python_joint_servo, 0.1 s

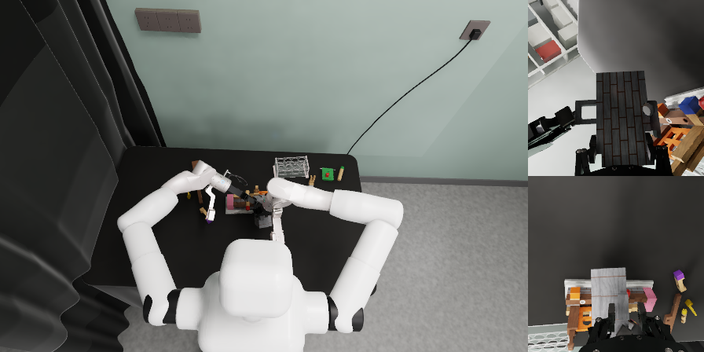R joints 110 28 -106 -104 -4 -29 63, 379 -16 207, 13 20 -97, -27 95 16, 29. L joints -81 32 95 -63 94 -50 56, 448 10 176, -23 -84 -50, 59 29 -75, 62. Camera -137 -11 1309, 53 0 -85, 3 -100 3
right.servo_j([1.915, 0.494, -1.851, -1.817, -0.064, -0.510, 1.107])
right.gripper.move(0.029)
left.servo_j([-1.407, 0.553, 1.663, -1.104, 1.637, -0.876, 0.971])
left.gripper.move(0.062)

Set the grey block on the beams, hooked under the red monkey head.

right.servo_j([1.937, 0.483, -1.901, -1.809, -0.080, -0.516, 1.058])
right.gripper.move(0.030)
left.gripper.move(0.021)
